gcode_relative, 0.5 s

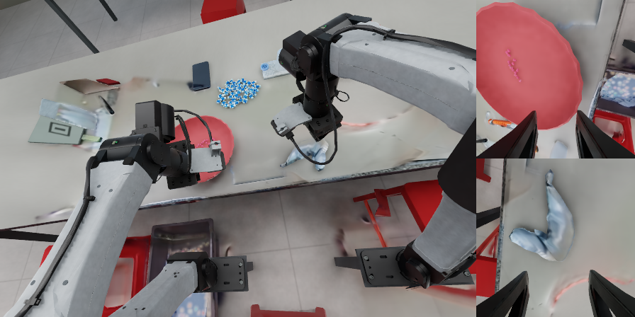R 320 -75 120, 0 -1 -100, 94 34 -1, 57. L 253 241 129, 32 4 -95, -94 -9 -32, 39. Camera 27 36 603, 44 16 -89, -5 -98 -20

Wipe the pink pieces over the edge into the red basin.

M2
